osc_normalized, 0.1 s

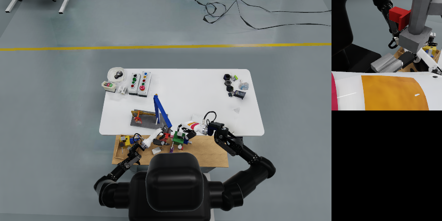R 316 -64 227, -48 77 -42, 85 53 -1, 20, tips -70 114 181, -80 164 200, -69 120 144, -87 119 134, -108 124 126. L 328 -9 150, -28 -94 18, 96 -28 -1, 78, tips -1 122 175, -1 219 179, 17 144 132, 32 153 122, 53 161 116. Camera -15 8 1237, 44 1 -90, 1 -100 -1

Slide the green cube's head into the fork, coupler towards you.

[0.000, 0.000, 0.000, 0.000, 0.000, 0.000, 1.00, 0.000, 0.000, 0.000, 0.000, 0.000, 0.000, 0.000, 0.000, 0.000, 0.000, 0.000, 0.000, 0.000, 0.000, 0.000, -0.006, -0.022, 0.005, 0.000, 0.000, 0.000, -0.75, 0.000, 0.000, 0.000, 0.000, 0.000, 0.000, 0.000, 0.000, 0.000, 0.000, 0.000, 0.000, 0.000, 0.000, 0.000]
